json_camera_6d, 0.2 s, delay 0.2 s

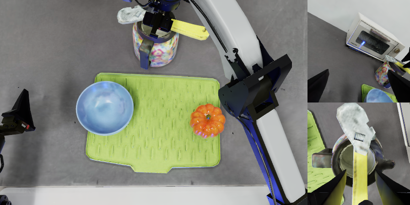R 16 -195 812, -12 19 97, 32 -92 22, 42. L -286 -8 702, 17 -84 52, 87 -12 -49, 88. Camera 844, 1 -36 -93
{"right": {"position": [0.016, -0.195, 0.812], "rotation": [-0.940, -0.337, -0.056, 0.317, -0.923, 0.218], "gripper": 0.042}, "left": {"position": [-0.286, -0.008, 0.702], "rotation": [-0.471, -0.528, -0.706, 0.865, -0.123, -0.486], "gripper": 0.088}}

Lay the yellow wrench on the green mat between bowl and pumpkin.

{"right": {"position": [0.014, -0.193, 0.824], "rotation": [-0.938, -0.344, -0.046, 0.325, -0.918, 0.228], "gripper": 0.041}, "left": {"position": [-0.286, -0.008, 0.702], "rotation": [-0.471, -0.528, -0.706, 0.865, -0.123, -0.486], "gripper": 0.088}}
